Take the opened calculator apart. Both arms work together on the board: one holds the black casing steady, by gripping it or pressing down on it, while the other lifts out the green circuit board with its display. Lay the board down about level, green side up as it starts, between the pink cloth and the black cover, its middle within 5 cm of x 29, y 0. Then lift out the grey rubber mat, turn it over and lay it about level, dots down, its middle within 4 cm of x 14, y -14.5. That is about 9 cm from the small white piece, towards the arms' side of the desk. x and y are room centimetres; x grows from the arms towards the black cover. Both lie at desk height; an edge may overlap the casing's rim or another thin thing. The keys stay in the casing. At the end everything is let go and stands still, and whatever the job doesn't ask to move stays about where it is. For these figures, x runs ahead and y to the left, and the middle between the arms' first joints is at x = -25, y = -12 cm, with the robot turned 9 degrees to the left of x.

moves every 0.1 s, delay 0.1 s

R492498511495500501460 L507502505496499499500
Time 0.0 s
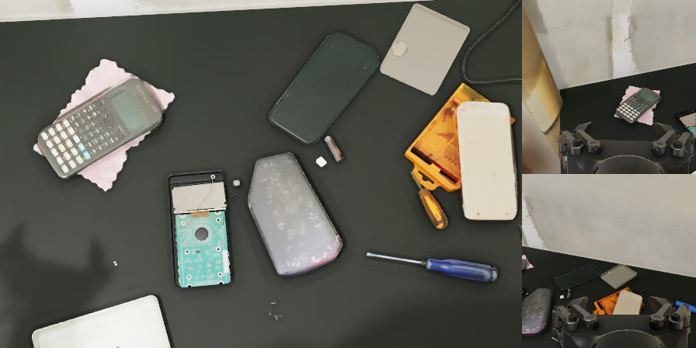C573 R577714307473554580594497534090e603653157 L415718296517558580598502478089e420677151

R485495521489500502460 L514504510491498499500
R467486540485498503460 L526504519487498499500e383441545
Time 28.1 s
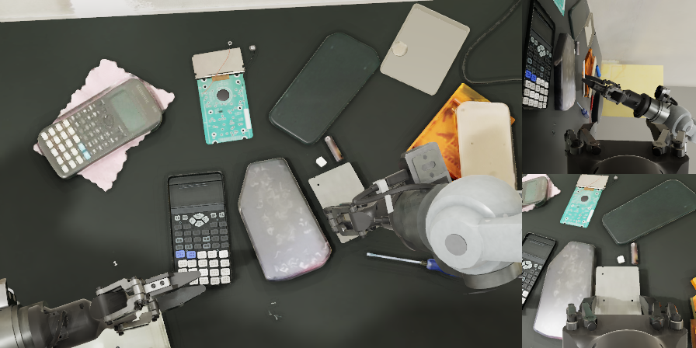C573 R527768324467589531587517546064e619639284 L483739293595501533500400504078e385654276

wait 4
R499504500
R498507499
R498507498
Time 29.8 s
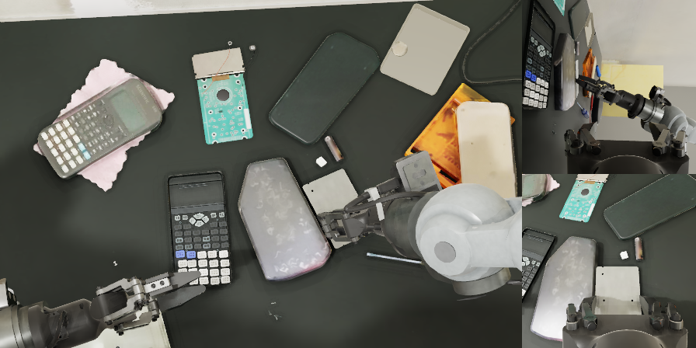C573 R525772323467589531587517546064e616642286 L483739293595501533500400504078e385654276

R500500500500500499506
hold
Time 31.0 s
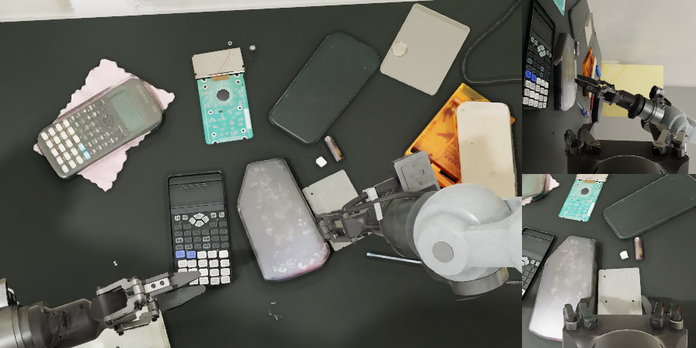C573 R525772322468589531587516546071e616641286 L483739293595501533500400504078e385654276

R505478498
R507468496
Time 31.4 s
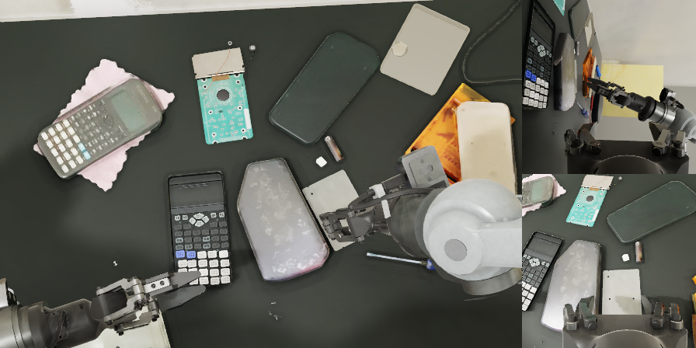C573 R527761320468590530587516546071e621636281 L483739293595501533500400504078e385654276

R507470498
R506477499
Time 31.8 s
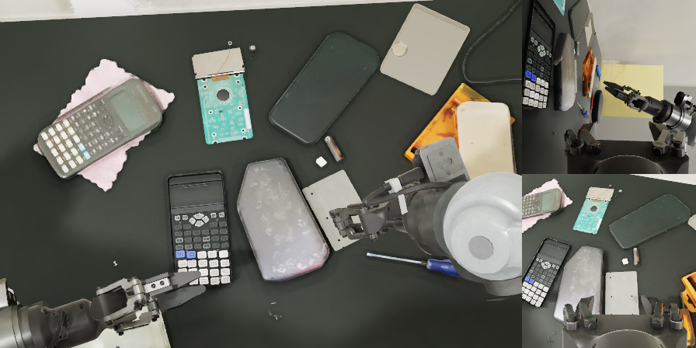C573 R529752319467589531587516546071e626631276 L483739293595501533500400504078e385654276

hold
hold
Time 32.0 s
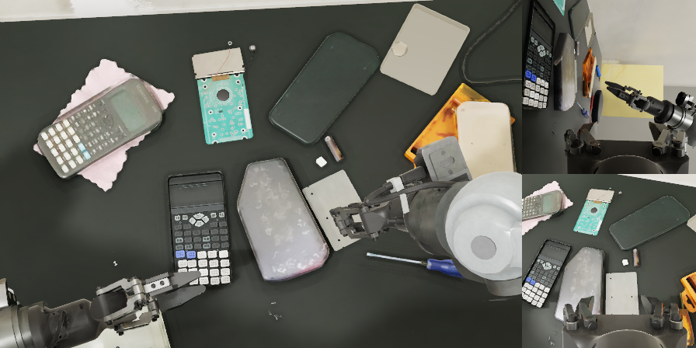C573 R529751319467589531587516546071e626631275 L483739293595501533500400504078e385654276

hold
hold
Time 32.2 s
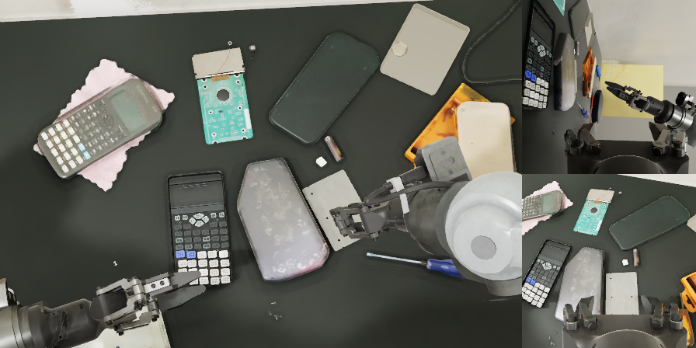C573 R529751319467589531587516546071e626631275 L483739293595501533500400504078e385654276

hold
hold
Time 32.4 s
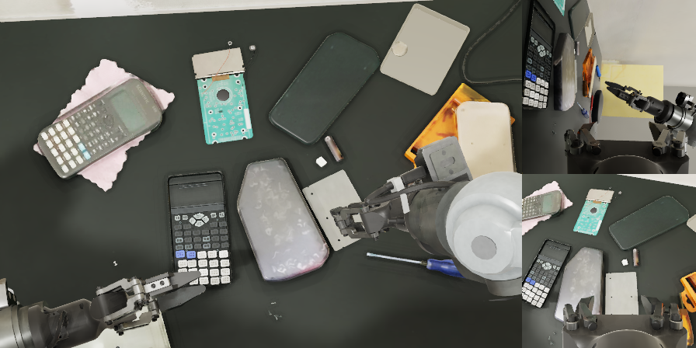C573 R529751319467589531587516546071e626631275 L483739293595501533500400504078e385654276

hold
hold
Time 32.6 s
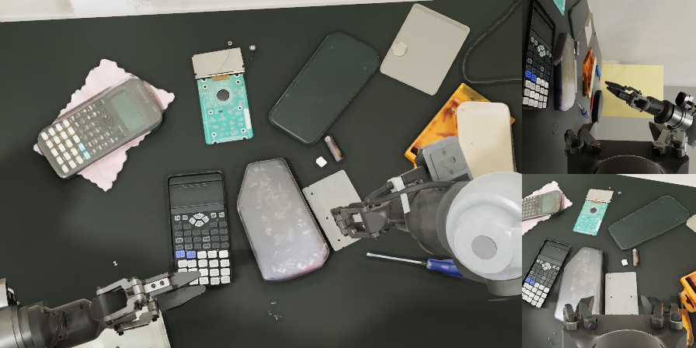C573 R529752319467589531587516546071e626631275 L483739293595501533500400504078e385654276

hold
hold
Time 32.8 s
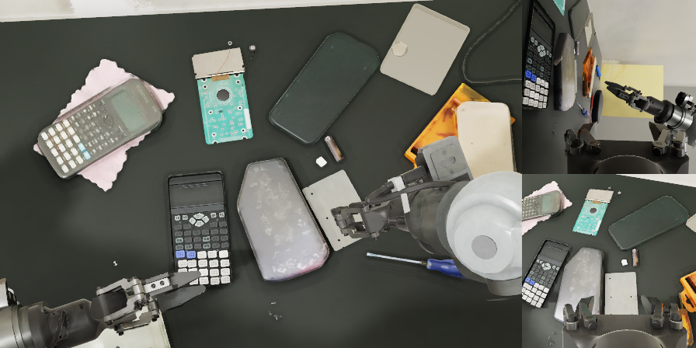C573 R529752319467589531587516546071e626631275 L483739293595501533500400504078e385654276

hold
hold
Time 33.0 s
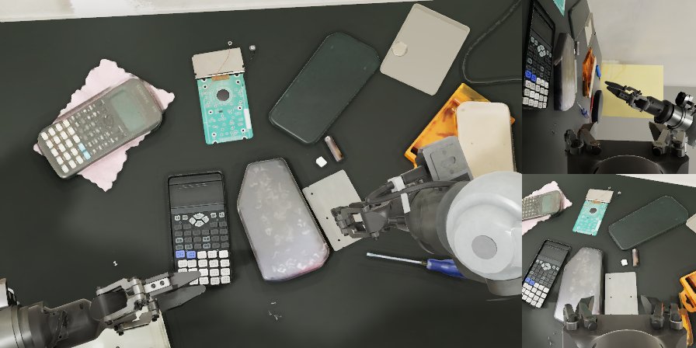C573 R529752319467589531587516546071e626631275 L483739293595501533500400504078e385654276

done
